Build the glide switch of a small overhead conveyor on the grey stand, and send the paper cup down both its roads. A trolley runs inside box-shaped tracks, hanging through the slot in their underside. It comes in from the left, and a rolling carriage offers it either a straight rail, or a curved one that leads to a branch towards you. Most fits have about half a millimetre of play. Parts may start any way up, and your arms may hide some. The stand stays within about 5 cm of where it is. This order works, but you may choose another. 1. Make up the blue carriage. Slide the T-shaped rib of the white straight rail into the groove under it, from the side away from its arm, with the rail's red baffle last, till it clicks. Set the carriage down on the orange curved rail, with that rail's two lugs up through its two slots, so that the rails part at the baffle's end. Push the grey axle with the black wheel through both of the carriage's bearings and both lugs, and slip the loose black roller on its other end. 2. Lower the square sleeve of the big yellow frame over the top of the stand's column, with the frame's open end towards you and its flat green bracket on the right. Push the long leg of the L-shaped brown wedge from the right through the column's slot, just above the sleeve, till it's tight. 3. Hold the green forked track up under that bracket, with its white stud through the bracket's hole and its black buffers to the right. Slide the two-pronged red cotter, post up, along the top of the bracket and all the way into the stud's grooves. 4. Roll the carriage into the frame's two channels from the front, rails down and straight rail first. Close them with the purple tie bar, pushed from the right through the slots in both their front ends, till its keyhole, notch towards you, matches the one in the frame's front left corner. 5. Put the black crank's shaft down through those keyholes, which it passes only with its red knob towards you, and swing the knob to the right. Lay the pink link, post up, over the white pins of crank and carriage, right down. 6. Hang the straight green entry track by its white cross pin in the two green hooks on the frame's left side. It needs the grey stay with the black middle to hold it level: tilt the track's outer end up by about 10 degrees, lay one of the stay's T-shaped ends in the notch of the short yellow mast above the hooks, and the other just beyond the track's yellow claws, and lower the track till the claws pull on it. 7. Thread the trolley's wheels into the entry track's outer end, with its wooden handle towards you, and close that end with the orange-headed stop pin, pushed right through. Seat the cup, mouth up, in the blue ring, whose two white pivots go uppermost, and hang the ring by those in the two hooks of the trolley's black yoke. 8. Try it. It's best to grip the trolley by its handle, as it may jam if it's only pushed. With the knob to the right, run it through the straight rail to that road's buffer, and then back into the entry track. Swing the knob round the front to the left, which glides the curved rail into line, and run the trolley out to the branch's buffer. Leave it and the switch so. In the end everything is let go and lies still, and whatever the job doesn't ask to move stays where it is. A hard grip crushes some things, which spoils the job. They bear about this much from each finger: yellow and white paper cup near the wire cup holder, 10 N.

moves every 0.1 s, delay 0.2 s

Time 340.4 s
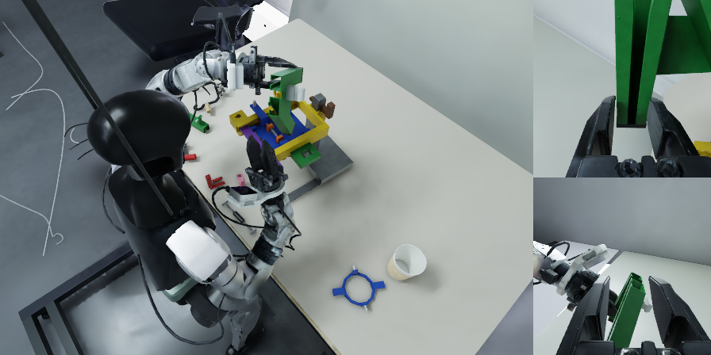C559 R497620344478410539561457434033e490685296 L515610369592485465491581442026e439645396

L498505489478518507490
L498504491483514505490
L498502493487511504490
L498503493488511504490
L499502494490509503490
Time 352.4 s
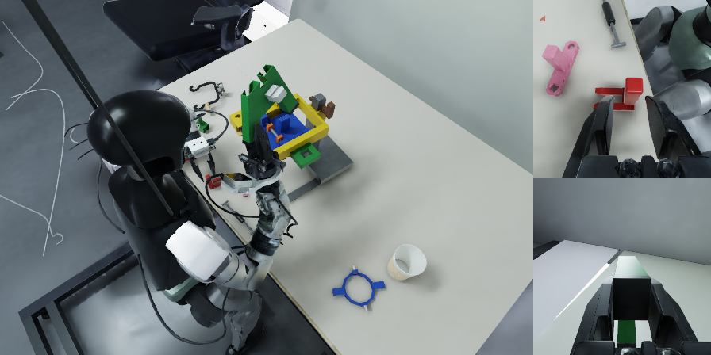C559 R495613347479410539561457434022e491684300 L460701368533568434411499454029e403657387

L501499497501501500472
L500498497501501499485
L500498498500501500488
L500499498500501499488
L501499499500501499488
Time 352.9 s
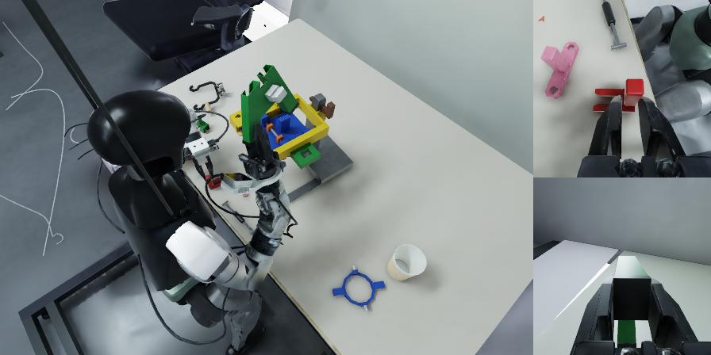C559 R495613347479410539561457434022e491684300 L460701368533568435411500454013e403657387

hold
hold
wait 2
R508508493498505500490 L500493500
R516516486496510501490 L501487501
R523529478490517501490 L509475514494499500490
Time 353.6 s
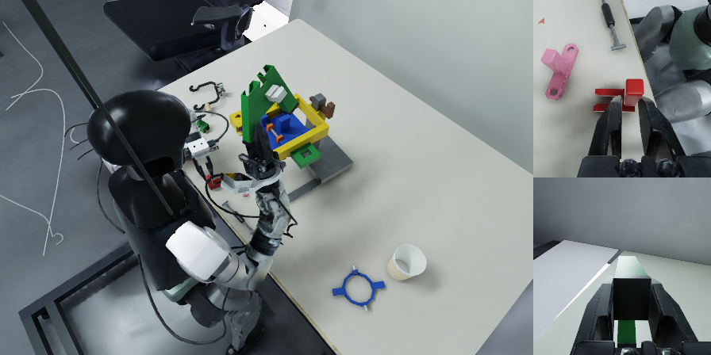C559 R495614347480411540560456433022e490684297 L461700367533568435411501455013e404657387

R525536472486521501490 L517467526488499499490
R527542475479522499490 L525463540487492497490
R527542481475521499490 L525465546488486498490
R528544485472519499490 L527471552490479496490
R530547487470519501490 L531475556492473494490e518492509
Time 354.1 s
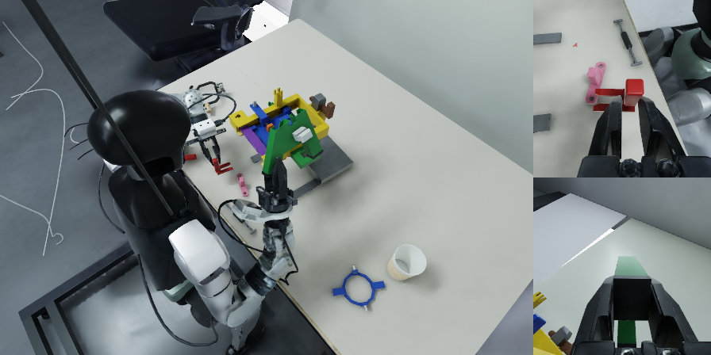C559 R507632337498426567541438433022e482684279 L469687377537559429412500453013e410657390

R528551486468516501490 L530481561496468493490e514491507
R525553486466514502490 L529486563498466493490
R517550492469508503490 L530483561500467489490
R510545498473504503490 L531477560502468485490
R503539507479499501490 L531465554504471480490
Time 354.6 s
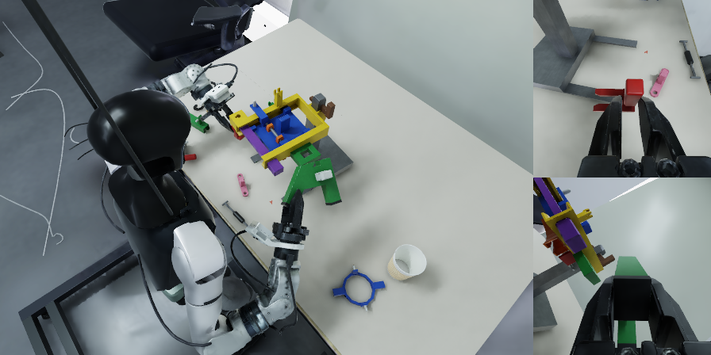C559 R518654332517465592532414462022e477678266 L483678400569550448437506422013e418656393

R498535512482496500490 L532457549506474477490
R494531519486493497490 L529447541506478474490
R493528522488491494490 L527442536505480472490
R493524524490490489490 L522437531503482471490
R492521523491490486490 L519434528502483470490
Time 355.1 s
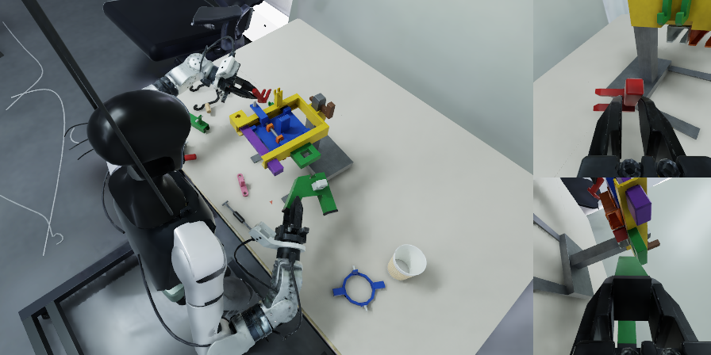C559 R517668339510488599532406485022e480676266 L498661418595525480473527407013e424656394

R494516518493492487490 L516432522500485470490
R495513513495494489490 L515431516497487470490
R497508510497495490490 L521444495494497478490
R498506509498495490490 L526455477494506485490
R500503508499495490490 L530474457495515496490
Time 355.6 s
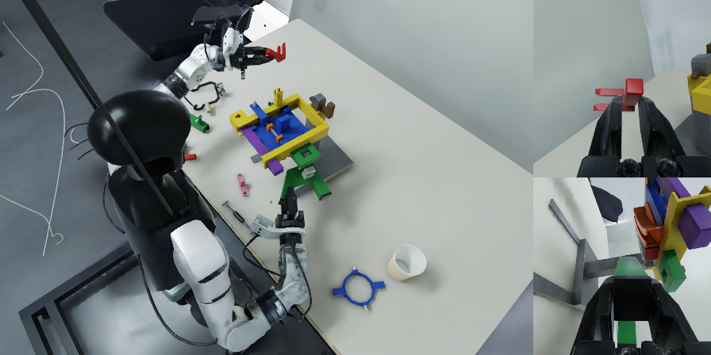C559 R514674347496497600514401497022e487679271 L508635424599484498503530405013e432656395

R501503506499495490490 L531485444498521502490
R501499505499496491490 L526493438500523507490
R501496503499497493490 L524497434501525509490
R501493501500499496490 L518500432503526511490
R501493500 L513502431504526513490
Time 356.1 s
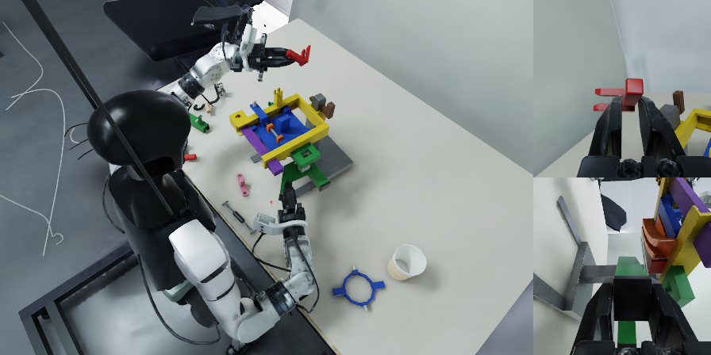C559 R514674350488499599501400499022e491679275 L520628402595485472477526406013e441653394

R501494500 L506508431506525516490
R501495499 L501512431507526519490
R501497499 L494516432510525523490
R501497499 L488519434511523527490
R501497499 L480523442515519530490
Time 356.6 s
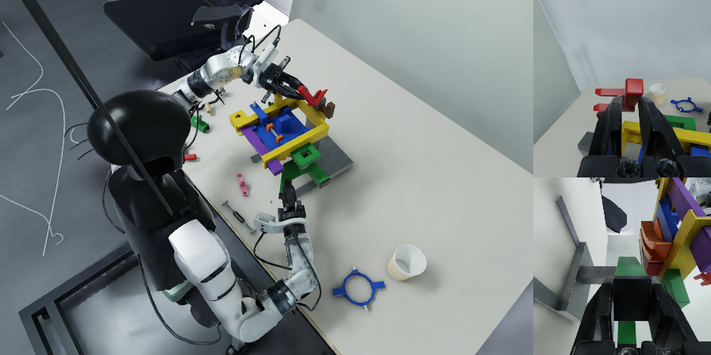C559 R513673351487499599499400499022e492678275 L522631373578510438438523425013e447647393

R501497499 L475527448517515533490
R501497499 L469527460519510533490
R501499499 L465528469521505533490
L476525485515501524490
L489521497510499515490
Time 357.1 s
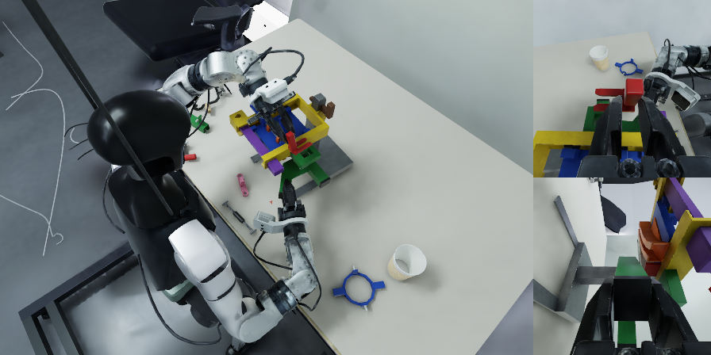C559 R513672350487499599499400499022e492678275 L511640352548557433416506446013e452635391

L499513502503499507490
L501504501
L502498502
L503497502
L503497502
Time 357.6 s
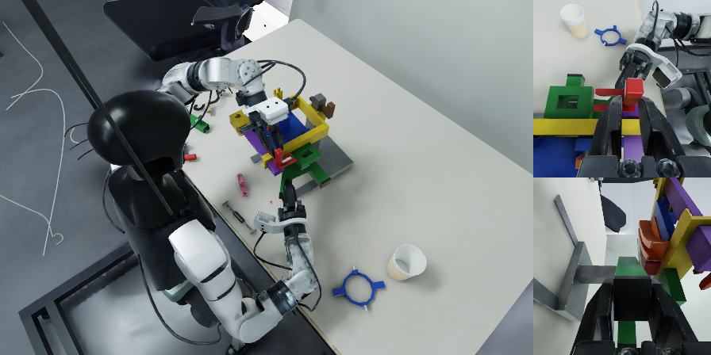C559 R514672350487499599499400499022e492678274 L507647350539568438416499446013e453631390

L503497502
L502497502
L502498502
L502498501
hold
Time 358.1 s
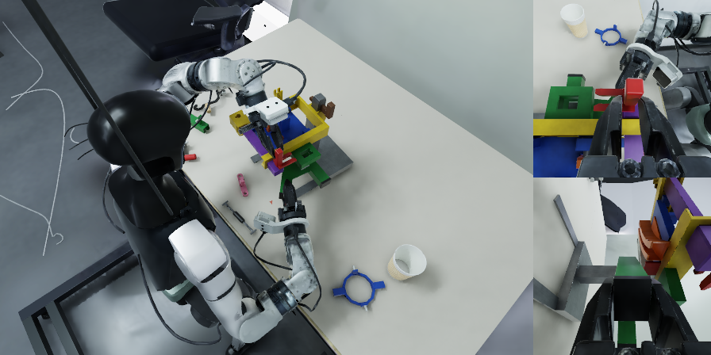C559 R514672350487499599499400499022e492678274 L507646350539568438416499446013e453631390

hold
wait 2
R501497500
R502494500
R501494500
R501496500
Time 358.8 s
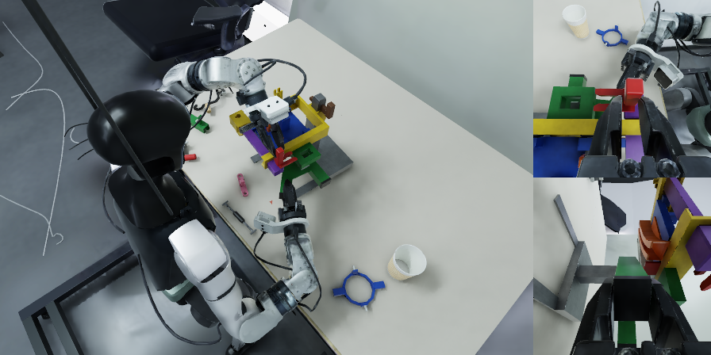C559 R514672350488499599499400499022e492678274 L508646351539568438416499446013e453631390

R500498500
hold
hold
hold
hold
hold
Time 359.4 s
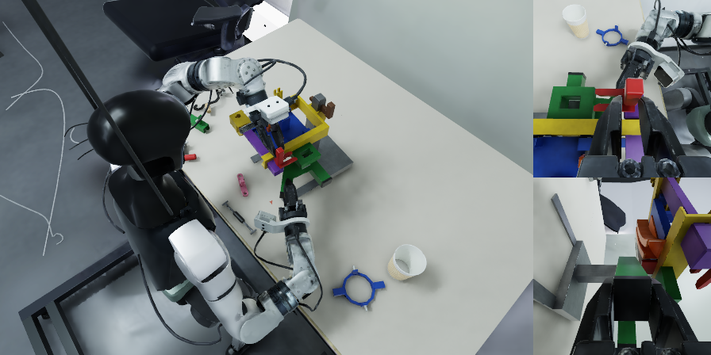C559 R514671350488499599499400499022e493678274 L508646351539568438416499446013e453631390

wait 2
R500499500501499500490
R500499501
R501498501502499499490
R500498500
R500498500
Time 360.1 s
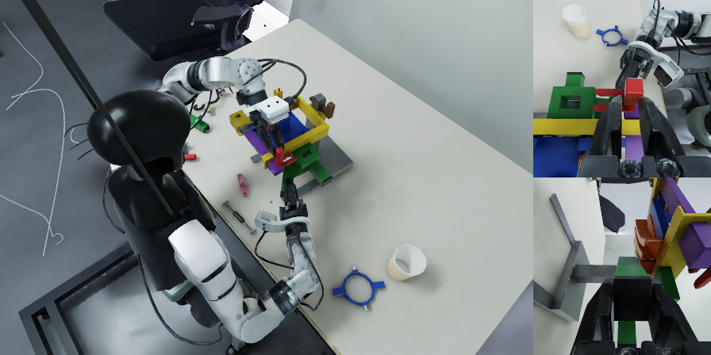C559 R514670350487498599499400498022e493677274 L508646351539568438416499446013e453631390

R500499500501500499490
R500498500502500498490
R500497501502500498490
R500496501
R500495501
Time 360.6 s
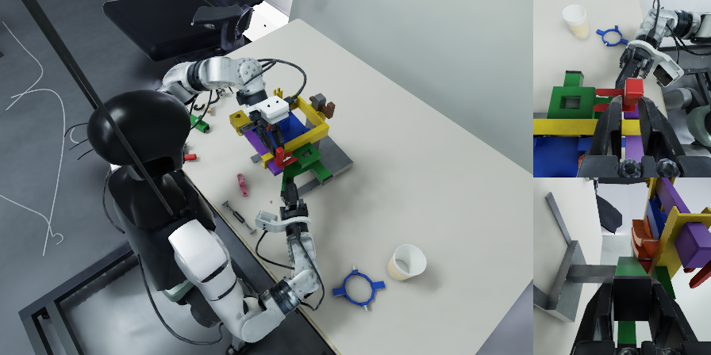C559 R514669350486496599497400496022e493677275 L508646351539568438416499446013e453631390

R499492500
R500491500
R500492500
R499492500
R499491500
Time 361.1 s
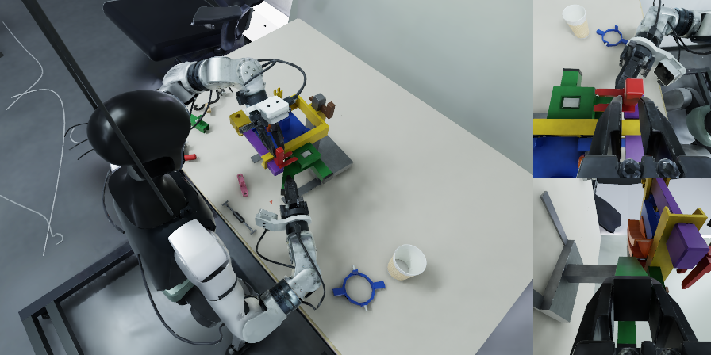C559 R514667350486497599496400496022e494677274 L508646351539568438416499446013e453631390

R500491500
R500491500
R500491500
R500491501
R500494501
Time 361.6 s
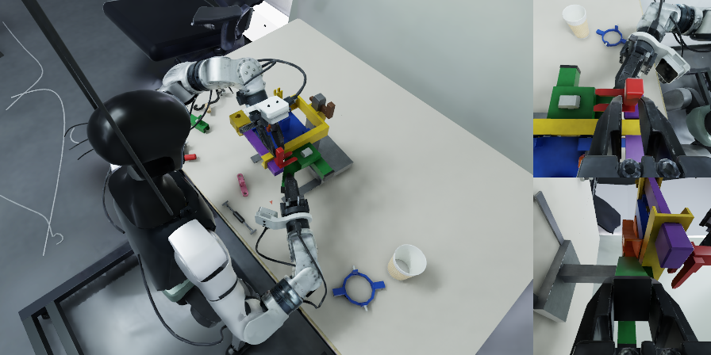C559 R514664350486496599497400496022e495676274 L508646351539568438416499446013e453631390

R500495501
R500496500
R500496500
R500496500
R500496501
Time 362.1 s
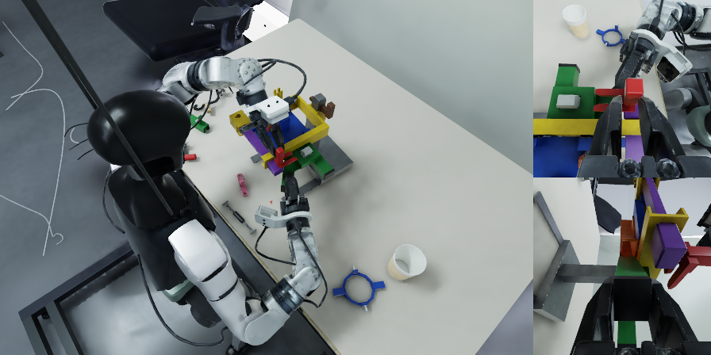C559 R514663350486498599496400497022e495675273 L508646351539568438416499446013e453631390

R500496500
R500496500
R500496500
R500497500
R500497500 L503503502
R500497500 L505505503501499499490
R500497500 L507507505
R500498500 L507510506
R500498500 L507509505501498500490
R500498500 L506509505
L505509504
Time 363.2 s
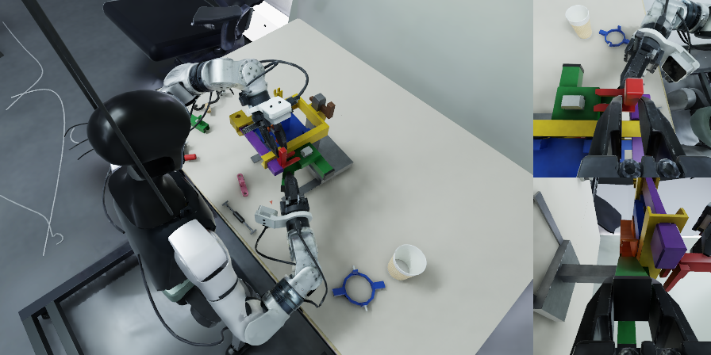C559 R514663350486498599496400497022e495675273 L510647351541568439416501445013e454632389

L506510505
L504507504
L502505503
L501504502
L500504501
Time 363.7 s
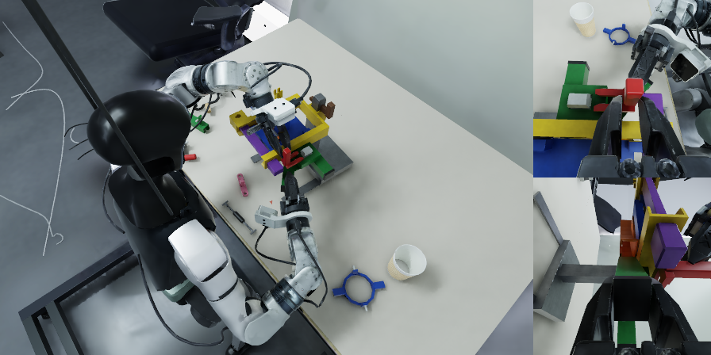C559 R514663350486498599496400497022e495675273 L512649353542568440417502444013e454633389

L500504501
L500504501
L500503501
hold
hold
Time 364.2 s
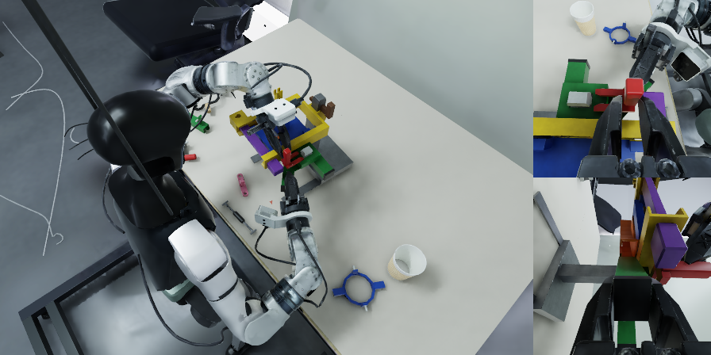C559 R514663350486497599496400497022e495675273 L512650353541568440417501444013e454633389

hold
L500500501499501500490
L501500502
L502500503498500499490
L503500503
L503500503
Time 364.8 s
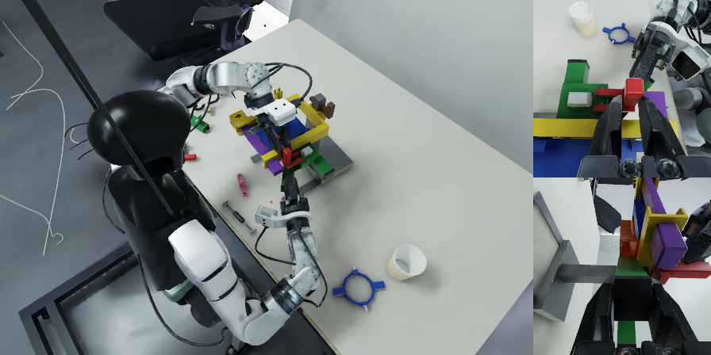C559 R514663350486497599497400497022e495675273 L512650353541567439416501445013e454633389

L504500503
L504500502
L504500502
L504501503
L505501503
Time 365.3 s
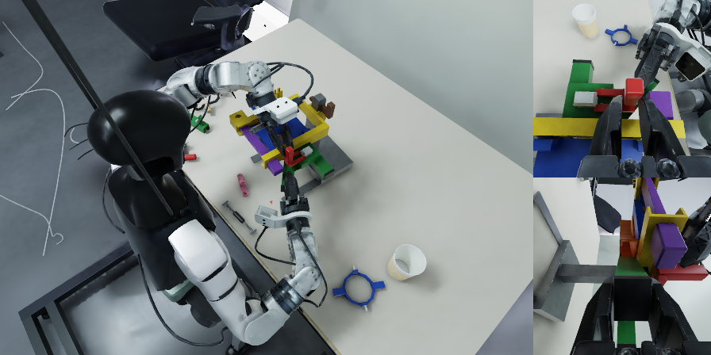C559 R514663350486497599497400497022e495675273 L513650354542566438416501445013e455634389

L507500504
L508500505
L500500500500500500490
L500500500500500500490
hold
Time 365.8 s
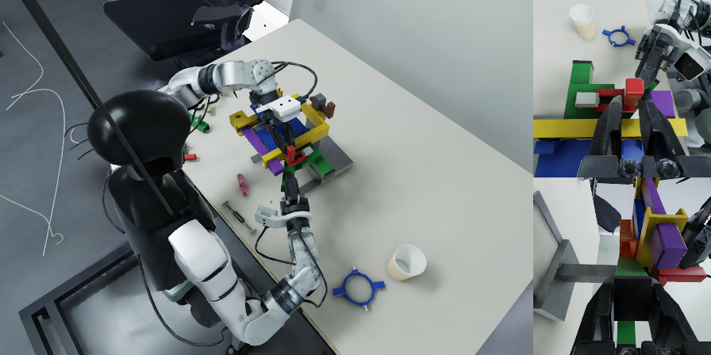C559 R515663350487497599497400497022e495675273 L514650354539566436415499447013e456633388

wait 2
R500503500499499500490
R501506500497500500490
R502508500496500500490
R501507500496500500490
R501507500496500500490
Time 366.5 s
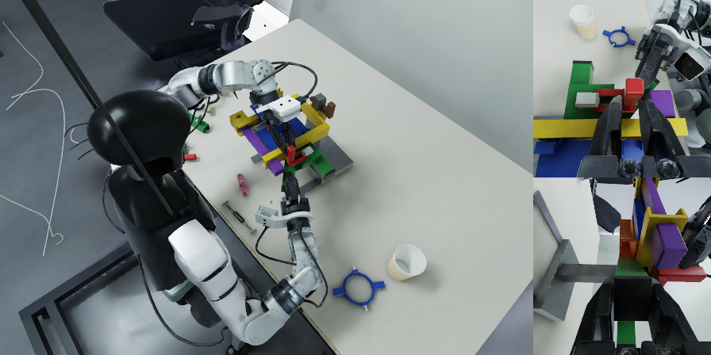C559 R515663350486497599496400497022e495675273 L514650354539566436415499447013e456633388

R501507500497500500490
R501507500497500501490
R501507500497501501490
R501507500497501501490
R501507500497501500490
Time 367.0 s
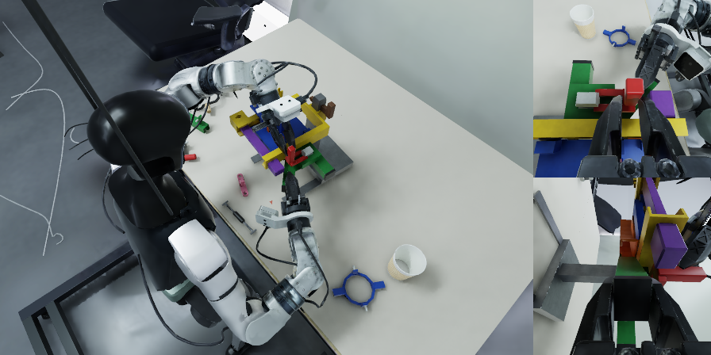C559 R515663350486498599496400497022e496675273 L514650354540566436415499447013e456633388

R500506500497500500490
R500502500499500500514
R501499500500499500512
R501500500500499500509
R501506499497500501500
R501506499497501501500
R501506499497501501500
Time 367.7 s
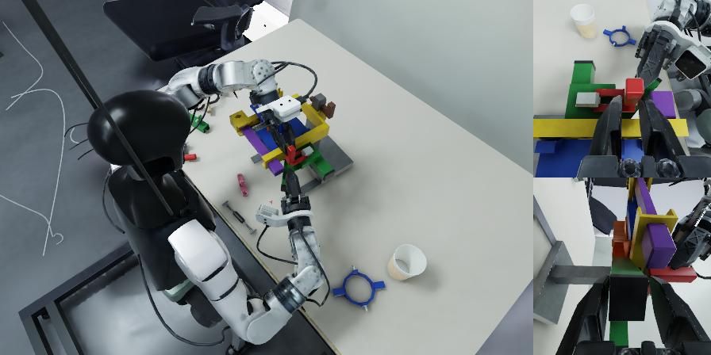C559 R514661350485494599496400494033e496675274 L514650354540566436416499446013e456633388

R501506499497501500500
R501506499497501500500
R501506499497501500500
R501506499497500500500
R501505500
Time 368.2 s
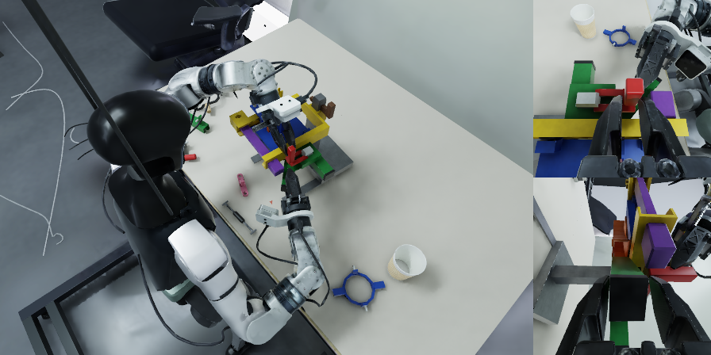C559 R515661350485494599496400494033e496675273 L514650354540566436416499446013e456633388

R500505500
R500504500
R499503500
R499503500
hold
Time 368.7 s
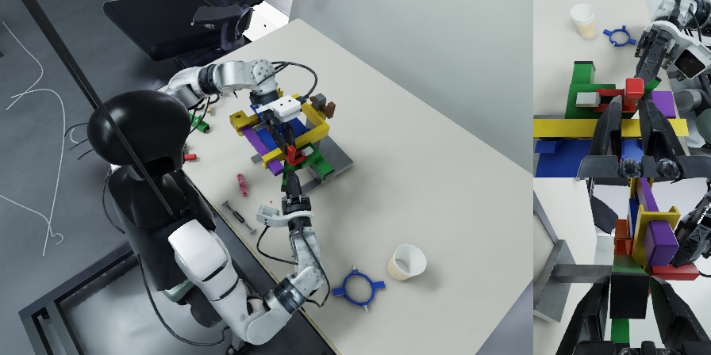C559 R515662350486496599497400495033e496675273 L514650354540566437416499446013e456633388

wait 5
L500500500500500500514
L500500500500500500512
L500500500500500500509
hold
hold
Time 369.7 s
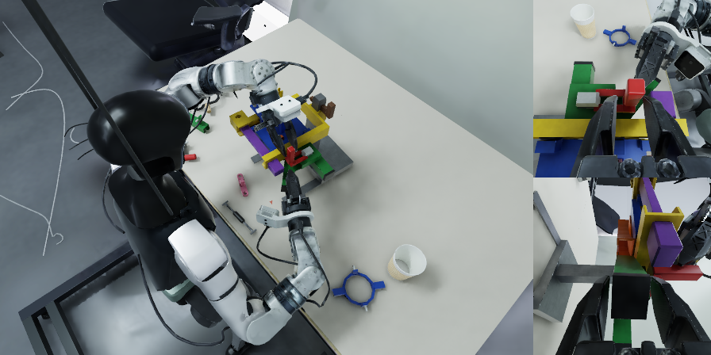C559 R515663350485496599496400496033e496675273 L514650354540566436416499446023e456633389

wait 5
R502500499 L498496504
R504500498 L496493508
R508500496500501500500 L492484514501498500500
R510498494 L489478516503498500500
R515497491 L487479506506495499500
R519495489 L488484496510493499500
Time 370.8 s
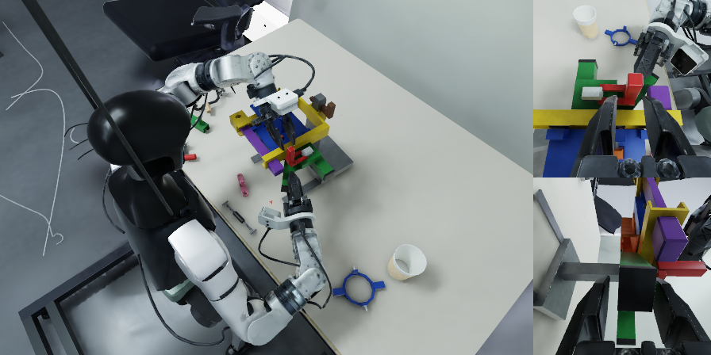C559 R517664349486498599497400498033e497673272 L512645358541567438416501445023e454630389

R522494483500507509500 L488491490511494500500
R524495478498513518500 L488494487510497500500
R524496475496518525500 L491499493509496500476
R524492477497520527500 L493502494509497499476
R523492477497521528500 L497507494508499498489
